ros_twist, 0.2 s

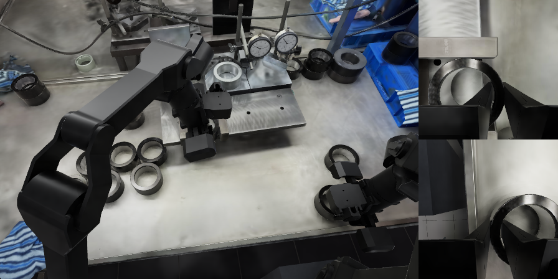R 156 -313 26, -3 27 -96, 100 -3 -3, 10. L 350 -31 108, -2 -28 -96, -100 -1 3, 10. Camera 9 -8 632, 54 -5 -84, -11 -99 -1

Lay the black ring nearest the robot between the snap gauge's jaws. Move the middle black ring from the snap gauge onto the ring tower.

right_twist: {linear: {x: -0.001, y: 0.000, z: 0.020}, angular: {x: 0.00, y: 0.00, z: 0.00}}
right_gripper: {position: 0.000}
left_twist: {linear: {x: -0.005, y: 0.000, z: 0.013}, angular: {x: 0.00, y: 0.00, z: 0.00}}
left_gripper: {position: 0.000}
